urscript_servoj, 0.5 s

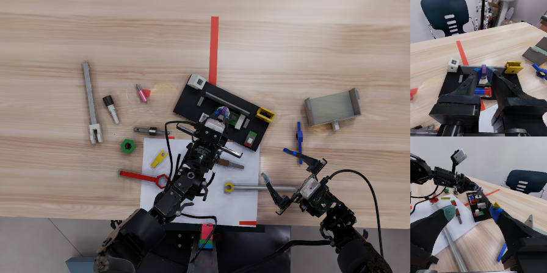R joints 6 42 -55 47 20 21 68, 244 -143 110, 64 77 -3, 77 -64 0, 69. L joints -13 -7 47 62 -22 15 -5, 360 -18 88, 86 -36 -35, -39 -92 1, 9. Camera 222 20 1209, 7 0 -100, 4 -100 0
servoj([0.1016, 0.7391, -0.9679, 0.8274, 0.3489, 0.3657, 1.1888]) # right
rq_move(66) # right
servoj([-0.2194, -0.1282, 0.8217, 1.0889, -0.3872, 0.2678, -0.0914]) # left
rq_move(231) # left

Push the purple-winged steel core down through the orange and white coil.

rq_move(63) # right
servoj([-0.2323, -0.1055, 0.8209, 1.0062, -0.3939, 0.2470, -0.1443]) # left
rq_move(255) # left
